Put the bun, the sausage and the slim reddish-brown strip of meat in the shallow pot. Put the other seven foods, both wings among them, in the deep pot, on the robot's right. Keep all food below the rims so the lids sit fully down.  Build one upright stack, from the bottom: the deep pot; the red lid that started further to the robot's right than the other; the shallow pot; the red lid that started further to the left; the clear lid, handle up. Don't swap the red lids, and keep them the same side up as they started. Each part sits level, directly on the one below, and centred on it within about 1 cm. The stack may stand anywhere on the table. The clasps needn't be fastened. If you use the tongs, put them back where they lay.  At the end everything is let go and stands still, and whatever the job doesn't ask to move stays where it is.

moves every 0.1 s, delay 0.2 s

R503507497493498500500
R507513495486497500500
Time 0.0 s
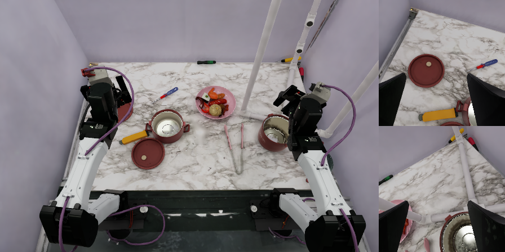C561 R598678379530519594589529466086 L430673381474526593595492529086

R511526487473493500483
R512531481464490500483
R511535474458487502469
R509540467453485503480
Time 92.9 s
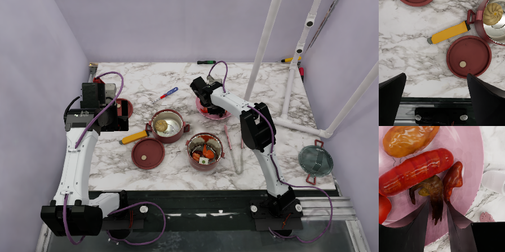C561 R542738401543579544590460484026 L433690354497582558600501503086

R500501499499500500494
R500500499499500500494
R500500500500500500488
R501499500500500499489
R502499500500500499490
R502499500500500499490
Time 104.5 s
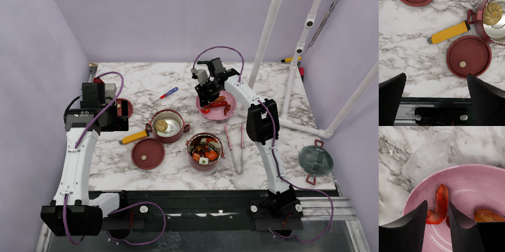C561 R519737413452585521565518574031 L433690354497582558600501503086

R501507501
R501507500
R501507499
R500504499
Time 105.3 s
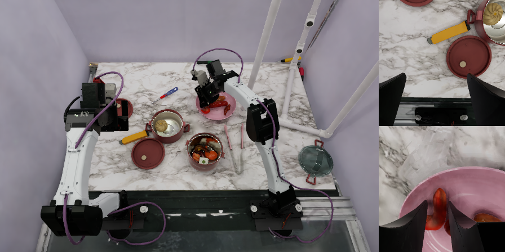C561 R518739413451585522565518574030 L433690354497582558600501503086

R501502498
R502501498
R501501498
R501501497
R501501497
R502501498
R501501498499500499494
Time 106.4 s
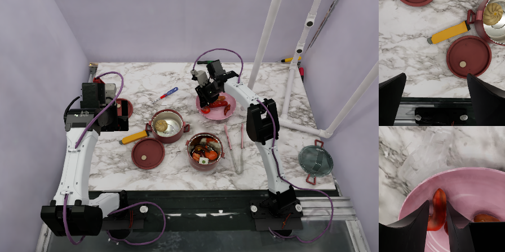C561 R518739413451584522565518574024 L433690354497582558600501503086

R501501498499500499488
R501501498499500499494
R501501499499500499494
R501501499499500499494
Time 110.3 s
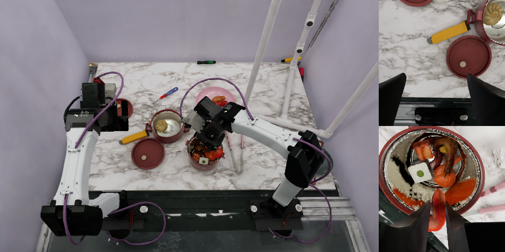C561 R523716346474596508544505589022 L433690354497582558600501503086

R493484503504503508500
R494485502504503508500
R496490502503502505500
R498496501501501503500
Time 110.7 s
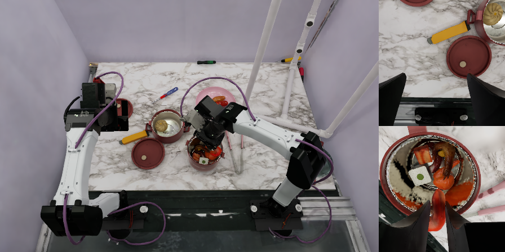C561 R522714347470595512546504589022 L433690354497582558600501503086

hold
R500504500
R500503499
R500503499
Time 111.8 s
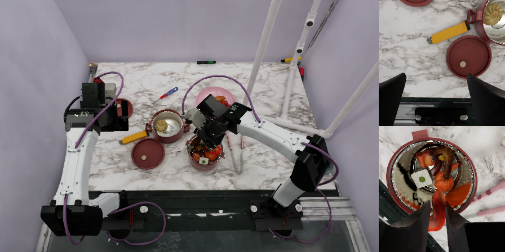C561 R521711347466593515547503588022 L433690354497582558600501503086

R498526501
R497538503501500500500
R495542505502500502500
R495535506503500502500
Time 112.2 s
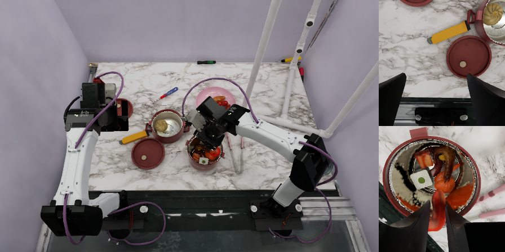C561 R521716346467594513547504588022 L433690354497582558600501503086

R496527505503500502500
R497516503
R498506504
R498500504502500501514
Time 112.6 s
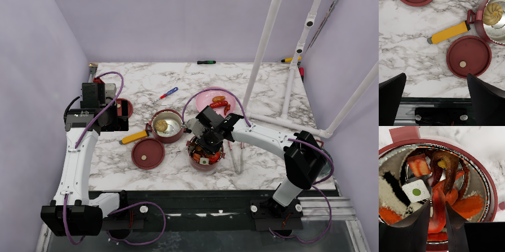C561 R521728346468594512547505588022 L433690354497582558600501503086

R498499504502500501511
R499499503502500501509
R500499502
hold
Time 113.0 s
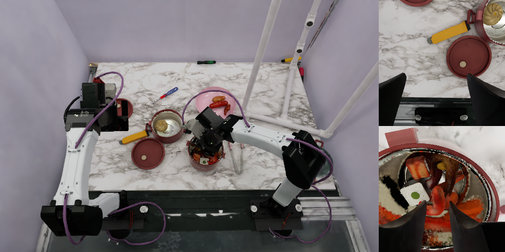C561 R521729346467593513547504588033 L433690354497582558600501503086

hold
R500498501
R500498501
R501498501
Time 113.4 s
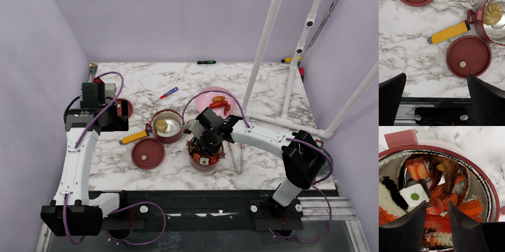C561 R521729346467593513547504588033 L433690354497582558600501503086

R501498501
R501498501
R500498501
R500498501
R500498501
R500498501
R500498501
R500498500
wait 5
R501488499499500499500
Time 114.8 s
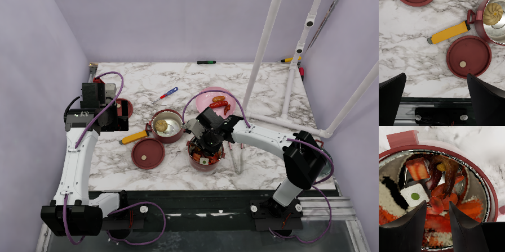C561 R521729346466593514547504588033 L433690354497582558600501503086

R502475499
R504458499498499498500
R505444499
R508448509501493497500
R514461517503488495500
R521481538506482491511
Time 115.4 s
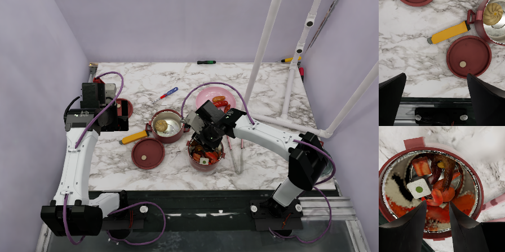C561 R520720347465593514546504588033 L433690354497582558600501503086

R524497555508478490511
R525511569510475489516
R524518576511473489509
R522519577512472491510
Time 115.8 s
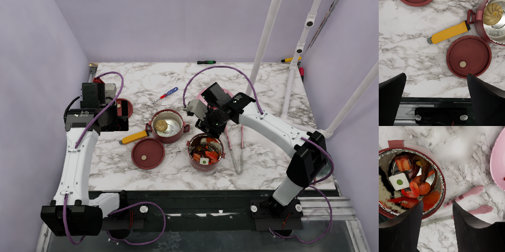C561 R524708361466592520534492594044 L433690354497582558600501503086

R518516580513472494505
R515518579514473496500
R513519579514474498500
R509523569512478500500
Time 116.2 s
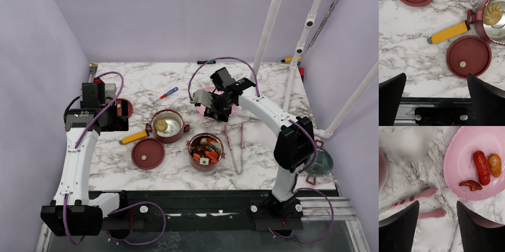C561 R534713385471593524513479597055 L433690354497582558600501503086

R505525561509482502500
R499527540505488502500
R493528525502492502500
R490520512500494503500
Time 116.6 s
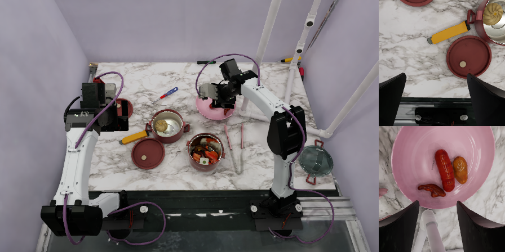C561 R540720404469591528496469595055 L433690354497582558600501503086

R491513507499496503500
R492511504498497503500
R492511502497498503500
R492511502497498503500
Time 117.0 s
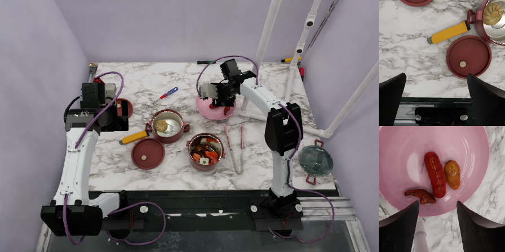C561 R540724408468590530492466594055 L433690354497582558600501503086

R492511502497498503500
R494509502498498502500
R496503502
R497497502
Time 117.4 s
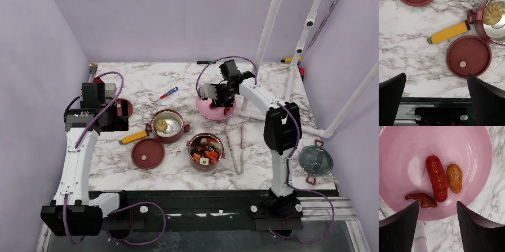C561 R539726408466590527491468594055 L433690354497582558600501503086

R498495502
R500497501
hold
hold
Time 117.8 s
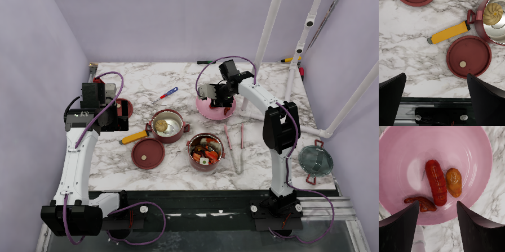C561 R538726409465590527491468594055 L433690354497582558600501503086

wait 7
R498507500500500499500
R496515502501499497500
R495522505501498497494
R496529506501499496494
R497534505499499496494
R497533504499500496500
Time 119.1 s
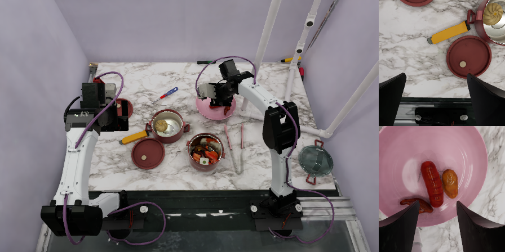C561 R537726410464589529491466594054 L433690354497582558600501503086

R498528503498500497500
R499524502499500497500
R500519500498500497500
R500515499
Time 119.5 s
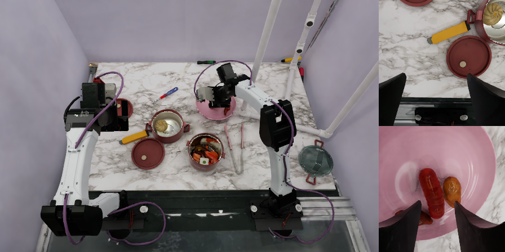C561 R536733412465589528490466594049 L433690354497582558600501503086

R501513498499500497500
R500511498
R500510498
R501510497
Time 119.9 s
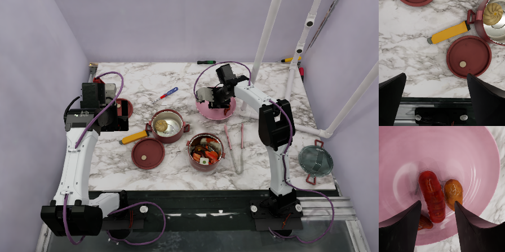C561 R536735413465590528490467594049 L433690354497582558600501503086

R501510496
R501507497
R501502499
hold
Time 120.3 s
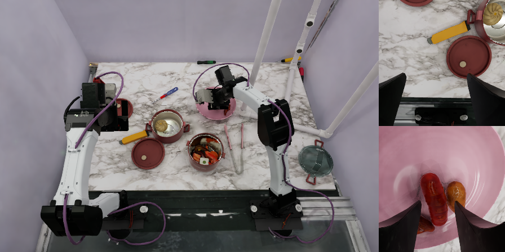C561 R536738412467590527489468594049 L433690354497582558600501503086

R499498501
R499498501
R499498501
R499498501
R499498501
R499498501
R499498501
R499498501
R499498501500500501494
R499498501500500501494
R499498501500500501488
R499498500500500501488
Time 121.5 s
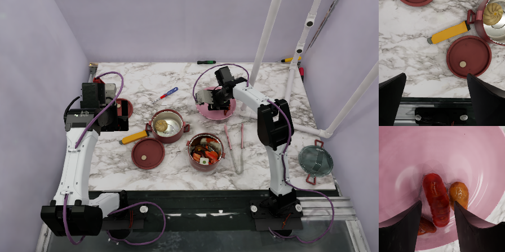C561 R536738412468591527489468594045 L433690354497582558600501503086

R499498500500500501488
R499498500500500501488
R499498500500500501488
R499498500500500501488
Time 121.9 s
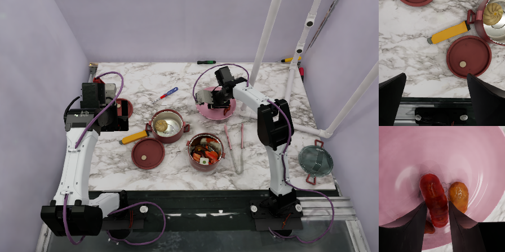C561 R536738412468591527489468594031 L433690354497582558600501503086

R499498500500500501488
R499498500500500501488
R500499500500500500494
R500498500500500500494
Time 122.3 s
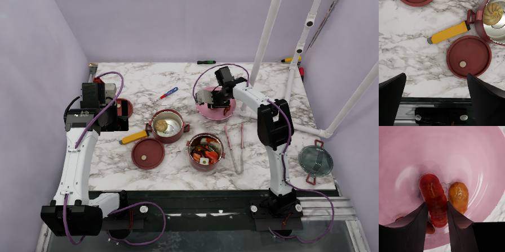C561 R536738412468591527489468594027 L433690354497582558600501503086

R500498500500500500494
R500498501500500500504
R500499500
hold
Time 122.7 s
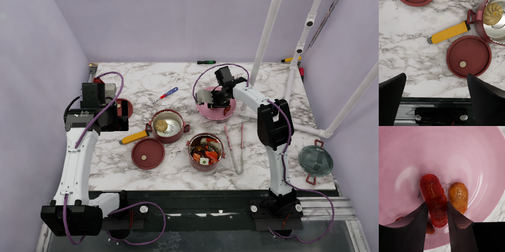C561 R536738412468591527489468594027 L433690354497582558600501503086

R501501499
R501501499
R501501498
R501501498
R501502499
R501501499
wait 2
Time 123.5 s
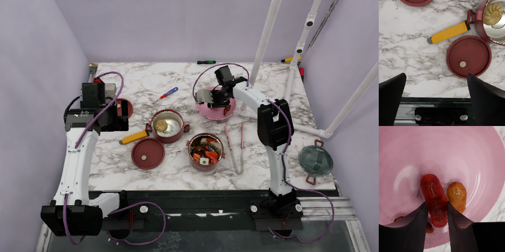C561 R536738412467591527489468594027 L433690354497582558600501503086

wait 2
R499490501502500501500 L488500500500495500500
R498479502504500502500 L476500499500489500500
R497462502506500503500 L461500499500483500500
R496445501508500504500 L452500499500480500500
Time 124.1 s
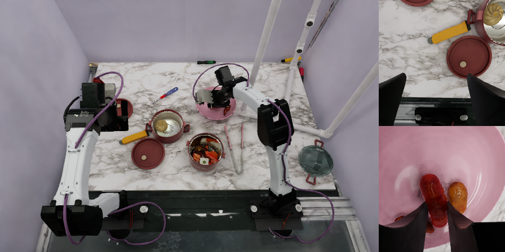C561 R536738412468591527489468594027 L431690354496582558600501505086

R485437492505503505500 L459499500500483500500
R475433484501505506500 L469499501500487500500
R453442470497507508500 L484496503501493500500
R440456457492508509500 L492494504502497500500
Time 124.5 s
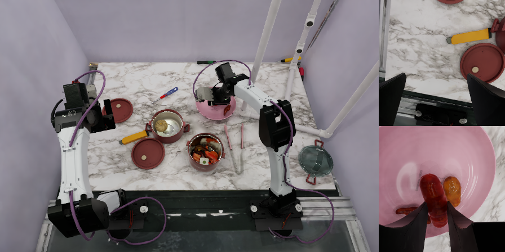C561 R535730412466590529490466593027 L418691353485583554597501524086

R433469447488509510500 L496492505503498500500
R431472445487510510500 L497493505503499500500
R432475449488511511500 L497494504
R432482451488512511500 L497494504
